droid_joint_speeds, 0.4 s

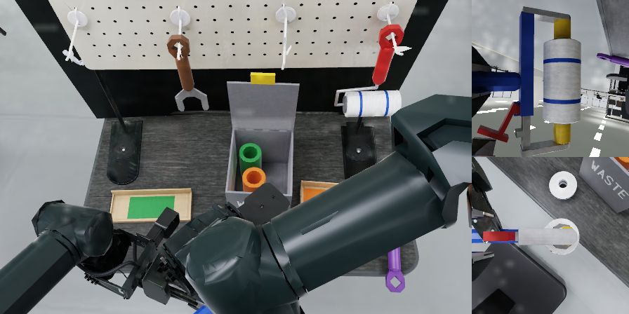R joints -89 -7 107 -119 156 -69 -55, 302 60 218, 2 -1 -100, -74 -67 0, 37. L joints -34 34 -58 -66 71 77 -66, 291 81 138, -39 -92 -8, 11 -13 98, 22. Camera 145 -1 865, 52 5 -85, 1 -100 -5

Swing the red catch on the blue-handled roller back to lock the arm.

[0.08, 0.02, 0.06, 0.05, 0.03, -0.01, 0.09, 1.00, 0.00, 0.00, 0.00, 0.00, 0.00, 0.00, 0.00, 1.00]
